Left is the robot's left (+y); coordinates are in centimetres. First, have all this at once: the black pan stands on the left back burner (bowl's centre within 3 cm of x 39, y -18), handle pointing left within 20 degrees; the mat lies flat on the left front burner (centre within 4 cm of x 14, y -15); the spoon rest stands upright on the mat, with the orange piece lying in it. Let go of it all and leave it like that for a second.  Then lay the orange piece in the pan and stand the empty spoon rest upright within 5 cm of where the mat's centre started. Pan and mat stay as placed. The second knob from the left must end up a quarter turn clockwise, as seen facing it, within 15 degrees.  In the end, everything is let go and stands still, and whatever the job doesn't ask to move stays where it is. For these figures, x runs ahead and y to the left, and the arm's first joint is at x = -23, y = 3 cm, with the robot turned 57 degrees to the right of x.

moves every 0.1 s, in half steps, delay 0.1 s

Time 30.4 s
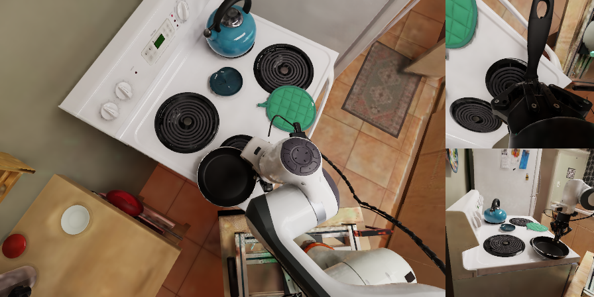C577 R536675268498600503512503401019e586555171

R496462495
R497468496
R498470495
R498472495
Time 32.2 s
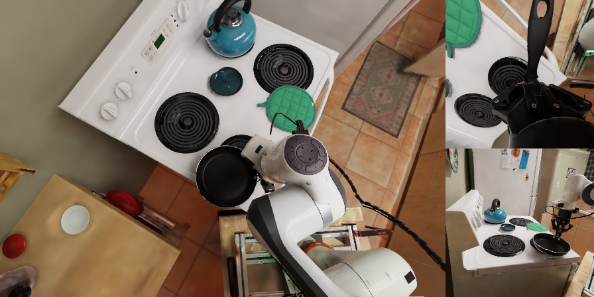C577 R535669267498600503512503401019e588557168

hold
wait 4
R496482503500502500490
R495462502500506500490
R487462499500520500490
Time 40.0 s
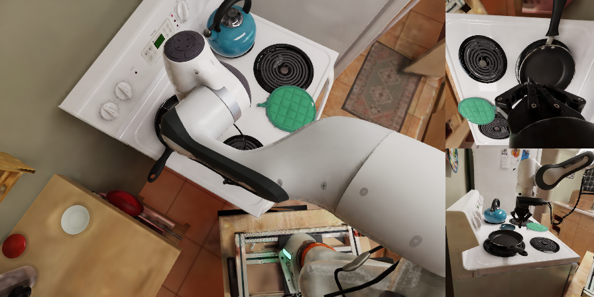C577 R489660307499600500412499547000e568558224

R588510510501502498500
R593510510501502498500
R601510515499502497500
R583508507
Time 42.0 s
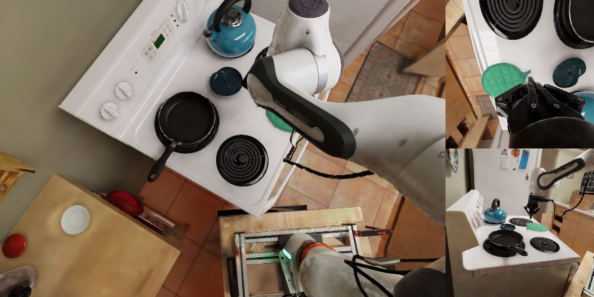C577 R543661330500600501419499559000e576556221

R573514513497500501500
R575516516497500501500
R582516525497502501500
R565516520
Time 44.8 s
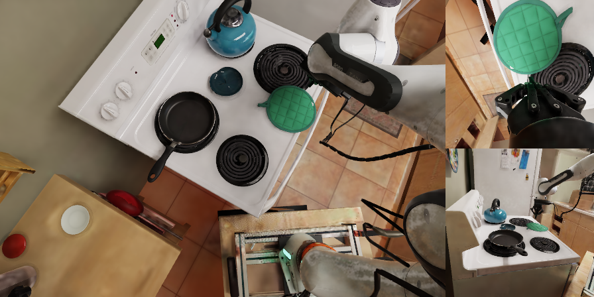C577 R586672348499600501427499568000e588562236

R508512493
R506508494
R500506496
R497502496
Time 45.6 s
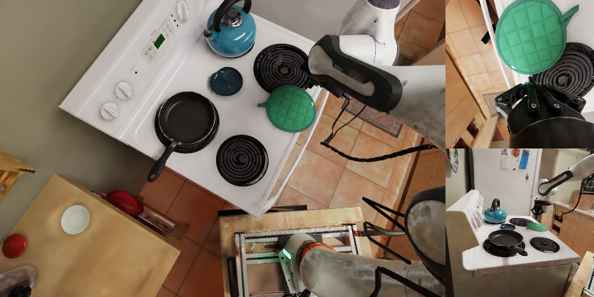C577 R588674348500600500426500567000e589562237

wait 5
R501502498506500494500
R501506498511500488500
R500514500522502480500
R496518498528504474500
R494520494532506472500
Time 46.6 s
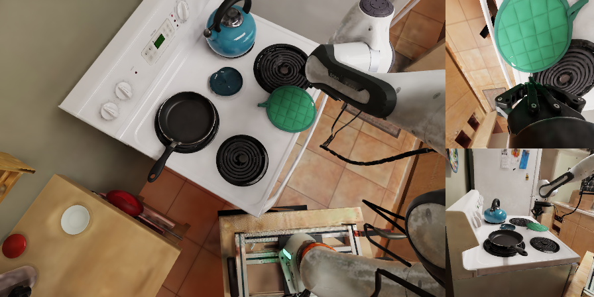C577 R589676349506600507424500565000e588562236

R494518490533506470500
R497518489529506477500
R500516488523508483500
R502512492517508489500
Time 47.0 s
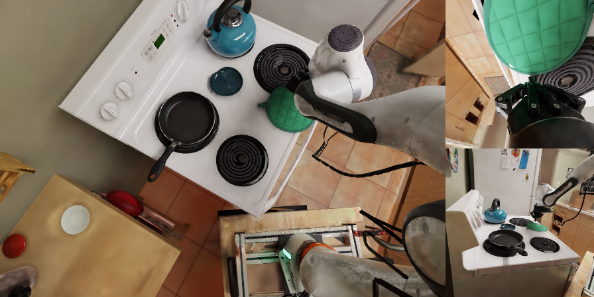C577 R588680349520596521424501565000e585560233

R505510496514508492500
R503508499510506494500
R500504500508506498500
R500506500505506498500
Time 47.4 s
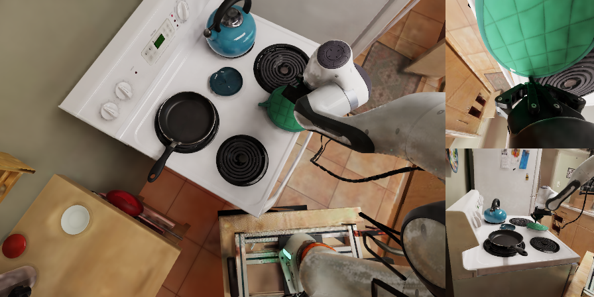C577 R588682348524593527424501565000e585560233

R500510500504506500500
R501510498503506499500
R499510497502506501500
R499508497502506501500
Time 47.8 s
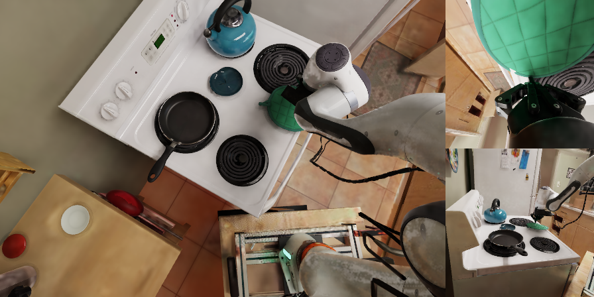C577 R588683348525593528424501565000e585560233

R499508497502506501500
R499508497502508501500
R499508497502506501500
R499508497
R499508497
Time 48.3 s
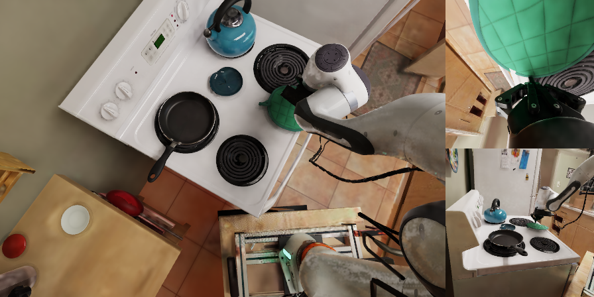C577 R588683348525593528425500566000e584560233

R499508497
R499508497
R499508497
R499508497
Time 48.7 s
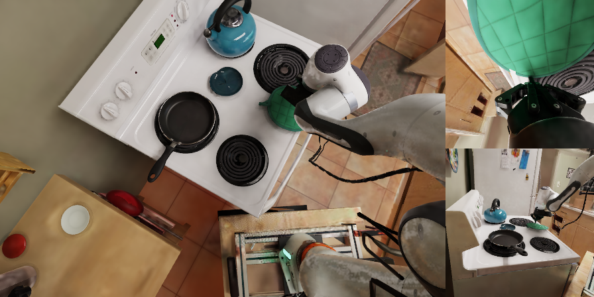C577 R588683348525592528426500567000e584560233

R499508497
R491508491
R485506482
R475506475
R468508467
R464508462
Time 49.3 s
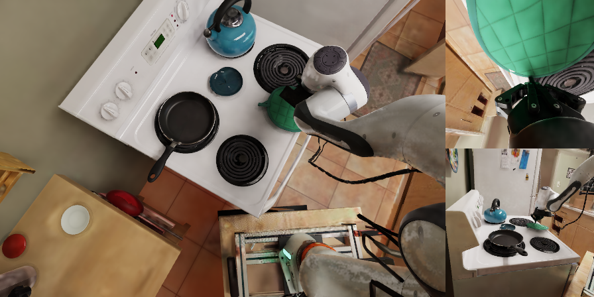C577 R587683347525592529426499567000e584560232

R465508460
R461510455
R456510451
R452508446
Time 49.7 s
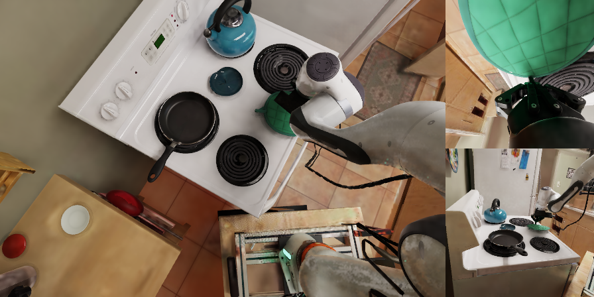C577 R582683343525592529426499567000e582558229

R449508443
R446508441
R448506442
R449506440
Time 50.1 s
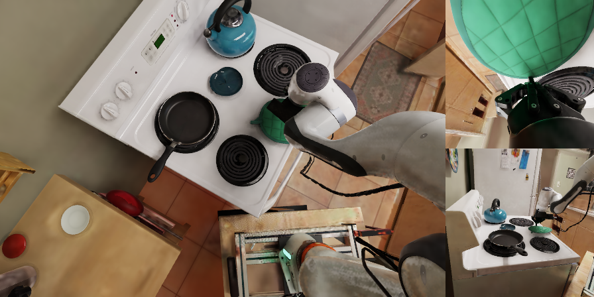C577 R576684336525592529426499567000e580557225

R449506440
R447506439
R448506437
R448506437
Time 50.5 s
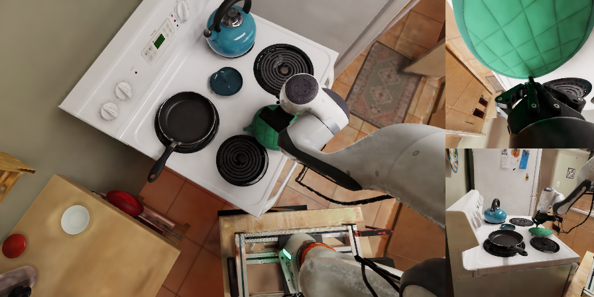C577 R569684330525592529426499567000e578555220

R450506438
R451506436
R451504436
R449504435
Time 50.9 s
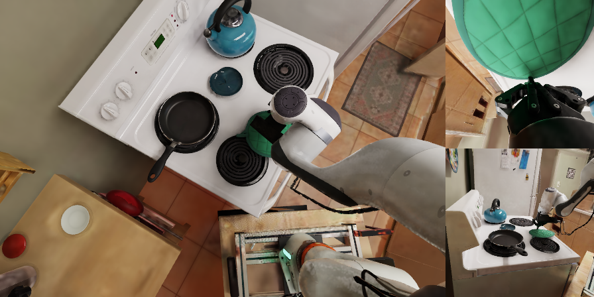C577 R562684323524592530425498566000e576554216

R450504434494502499500
R450504434494504499500
R453504436494504499500
R465504447493504496500
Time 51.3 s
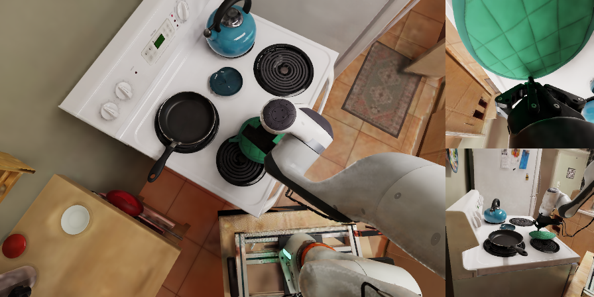C577 R554683316523592531425497566000e574553211

R471504450493504496500
R475504454493502496500
R476504457493502496500
R477504460493502496500
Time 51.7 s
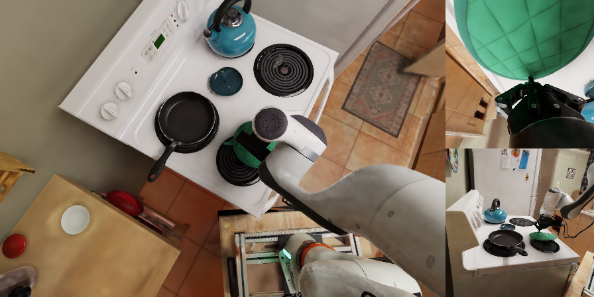C577 R550683311524592531425497566000e573552208

R482504467492504498500
R483504468494504499500
R484502471495502497500
R482502470495502497500
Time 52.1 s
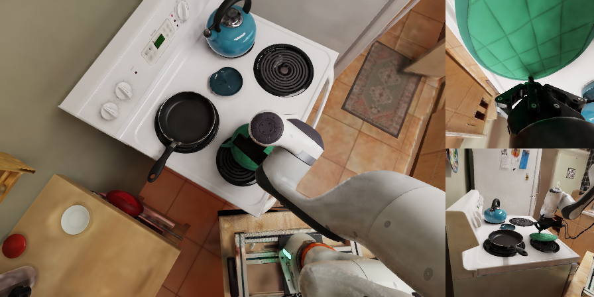C577 R548683309524592530425497567000e573552206

R480502466493502496500
R482502470493502496500
R485502473493502496500
R489502478495502497500
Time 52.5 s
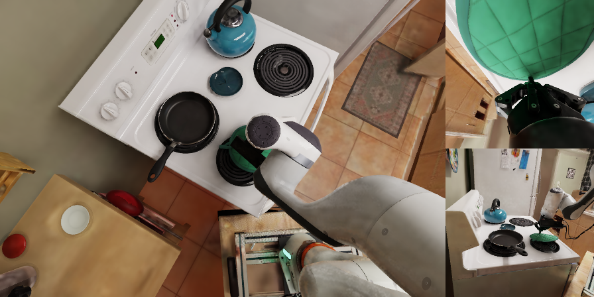C577 R546683307524592530425497566000e573552204

R493502480495502497500
R494502483495502497500
R494502483495502497500
R494502485495502497500
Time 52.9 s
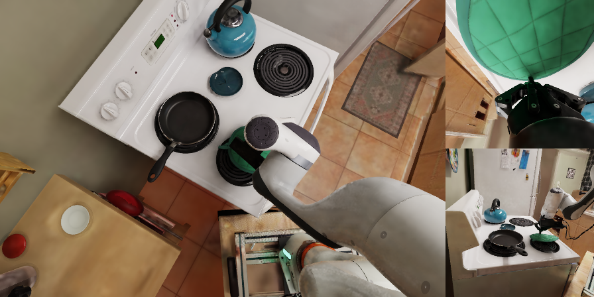C577 R546683306524592530426498567000e572552204

R499502490
R500504496
R503504499
R502504501
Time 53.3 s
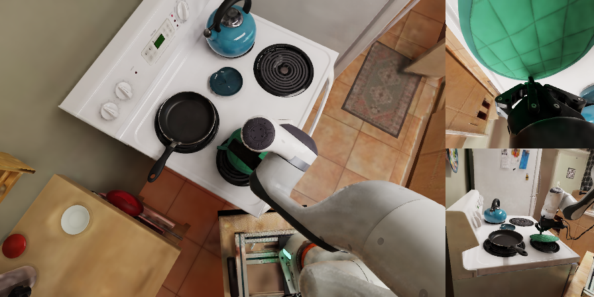C577 R545683304525593528426499568000e572552203

R502502501
R504502502
R504502502
R504502502
R504502502
R504502502
R504502502
R502496501497500501500
R500490500494500503500
R500482500494498503500
R501476503494496503500
R509464516492496507540
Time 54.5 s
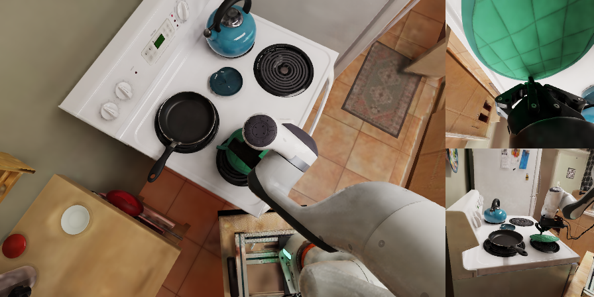C577 R545683303524594525428500569000e572552202

R519452528491498509540
R529442543490498510540
R531434551491498511540
R522442547495496509536
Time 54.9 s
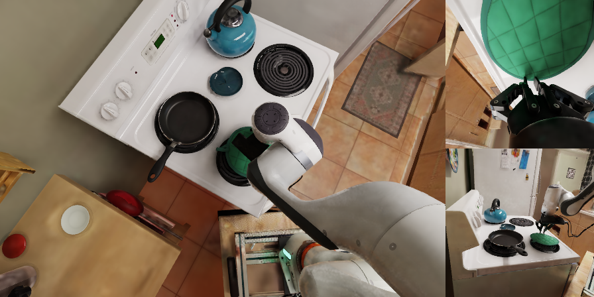C577 R547681303520596518429501570028e573552201

R513454539500494504526
R504464530502494501516
R501470523504494500507
R501470523
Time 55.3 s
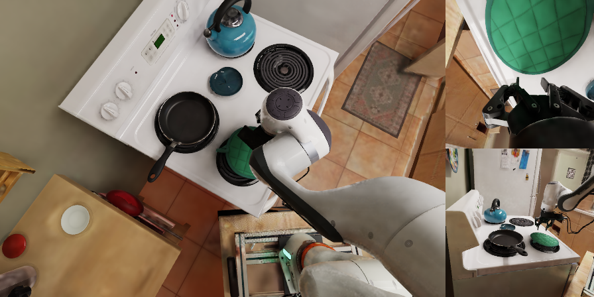C577 R549678305517597516429501570060e574552201

R504470525
R505472523
R505480516
R502490508
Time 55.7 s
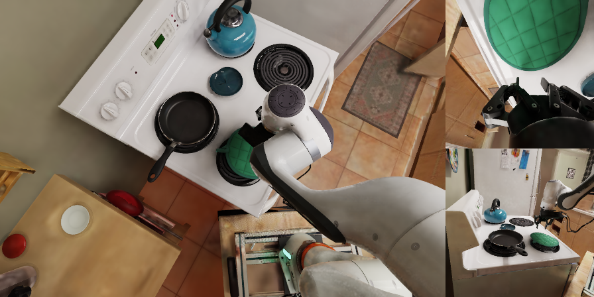C577 R549675307516597518427500569060e574552201

hold
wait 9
R505516498500504500500
R509530496501506498500
R513544493502510496500
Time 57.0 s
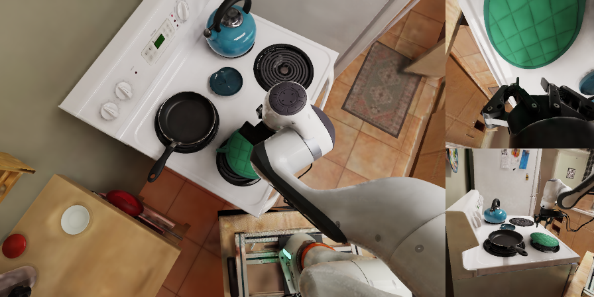C577 R549674308517597518427500568060e574552201

R514554496504512497500
R511556497505514498500
R505558498507514499500
R486544488508510502500
